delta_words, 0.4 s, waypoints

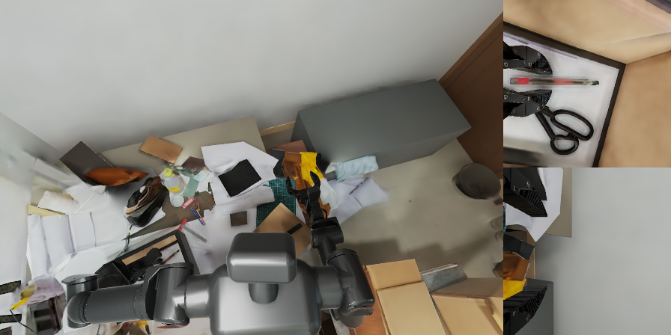R 220 1148 478, -21 24 95, 97 -3 22, 105. L -471 1375 72, 23 95 21, 67 0 -74, 26. Camera 1394, -1 91 41, 100 1 0

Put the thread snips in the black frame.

L right 4 up 115 away 10 tipaway 1 ccw 2 tipright 2 open 1
